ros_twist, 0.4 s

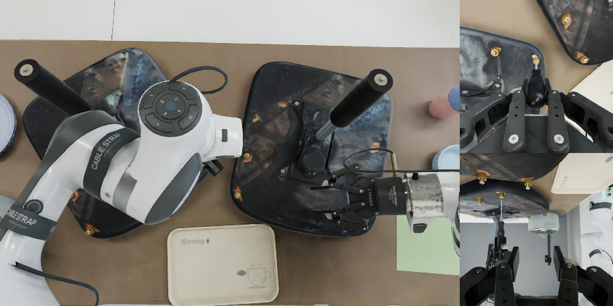R 449 -181 238, -7 91 -42, -100 -7 1, 45. L 547 76 217, -1 0 -100, -71 -71 0, 26. Camera 450 15 874, 15 -1 -99, 1 -100 1

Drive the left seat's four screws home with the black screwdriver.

right_twist: {linear: {x: 0.000, y: 0.000, z: 0.000}, angular: {x: 0.00, y: 0.00, z: 0.00}}
right_gripper: {position: 0.045}
left_twist: {linear: {x: 0.000, y: 0.000, z: 0.000}, angular: {x: 0.00, y: 0.00, z: -0.16}}
left_gripper: {position: 0.000}
